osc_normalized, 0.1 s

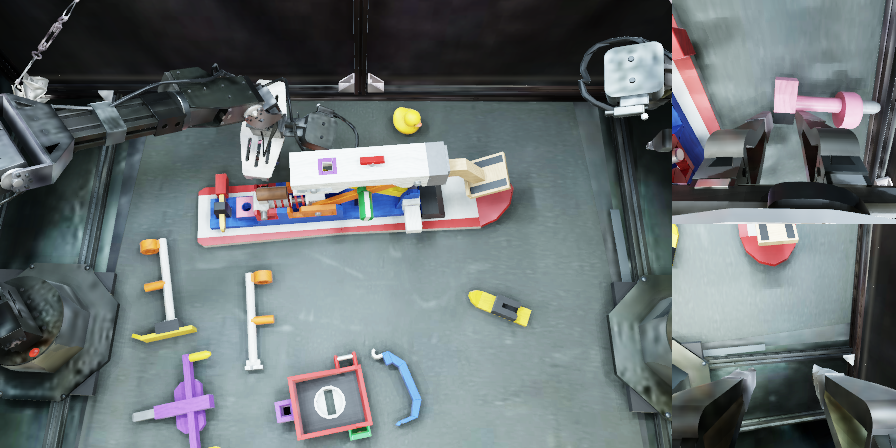R 207 -332 286, 19 9 -98, 98 -2 19, 39. L 311 151 21, 18 -2 -98, 98 -10 18, 20. Camera -127 -7 849, 35 5 -94, 3 -100 -4

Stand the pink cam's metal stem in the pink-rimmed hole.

[0.000, 0.000, 0.000, 0.000, 0.000, 0.000, -0.27, 0.001, -0.001, 0.065, 0.000, 0.000, 0.000, 1.00]
